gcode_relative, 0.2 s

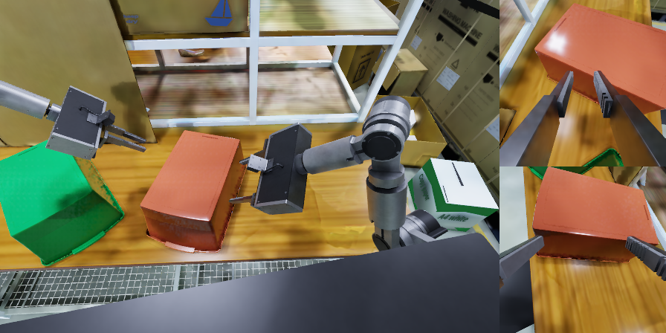R 451 -43 207, 40 59 -70, 90 -38 19, 92. L 608 193 207, 5 -70 -71, -100 -6 0, 23. Base. Head -10 52. Camera 143 -10 655, 60 -11 -79, -18 -98 0

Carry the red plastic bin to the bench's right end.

T1 G91 G1 X2.7 Y0.5 Z-3.1 A0.2 B-0.2 C0.0 S92.0
T2 G91 G1 X0.4 Y0.6 Z-4.0 A0.0 B0.0 C-0.2 S21.7
